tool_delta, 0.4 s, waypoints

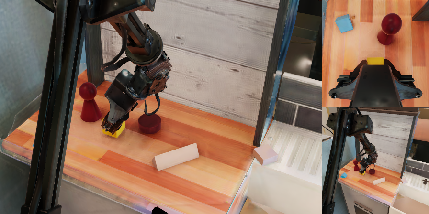R -78 496 581, -45 86 24, 44 -2 90, 29. Camera 530, 0 63 78, 100 0 0

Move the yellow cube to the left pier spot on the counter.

R492499507500499503487
